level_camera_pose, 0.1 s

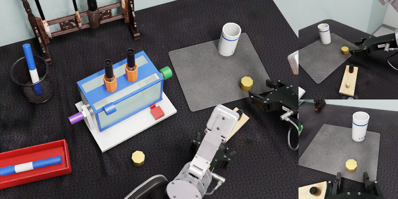R 277 785 454, -45 53 71, 85 1 53, 47. L 150 769 309, 42 57 70, 86 0 -51, 17. Camera 840, 0 88 48, 100 0 0
R569696364455553571585501553047 L537692327542557570586500449017

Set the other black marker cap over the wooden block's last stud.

R569696364455553571585501553048 L539692329542557570586500449000
